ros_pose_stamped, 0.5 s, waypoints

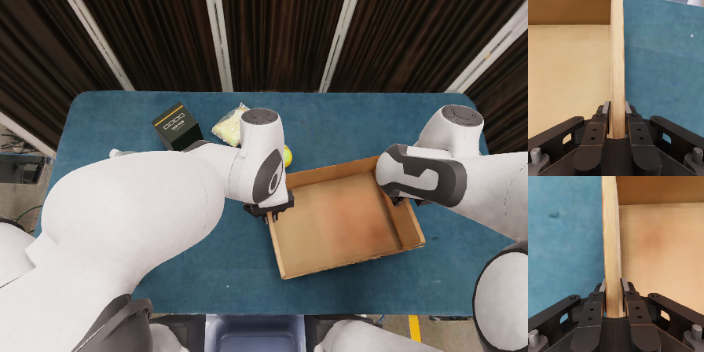R 367 -408 92, -20 -4 -98, -20 98 0, 13. L 328 -51 93, -36 -7 -93, -19 98 0, 13. Camera 141 -27 885, 36 -1 -93, -2 -100 1
right_pose: {position: {x: 0.3671, y: -0.4085, z: 0.0924}, orientation: {x: 0.100, y: -0.990, z: 0.010, w: 0.103}}
right_gripper: {position: 0.0135}
left_pose: {position: {x: 0.3279, y: -0.0515, z: 0.0932}, orientation: {x: 0.092, y: -0.978, z: 0.017, w: 0.188}}
left_gripper: {position: 0.0134}

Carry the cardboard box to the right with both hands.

right_pose: {position: {x: 0.3802, y: -0.4508, z: 0.0864}, orientation: {x: 0.094, y: -0.990, z: 0.009, w: 0.108}}
right_gripper: {position: 0.0000}
left_pose: {position: {x: 0.3490, y: -0.0940, z: 0.0872}, orientation: {x: 0.091, y: -0.978, z: 0.017, w: 0.190}}
left_gripper: {position: 0.0000}
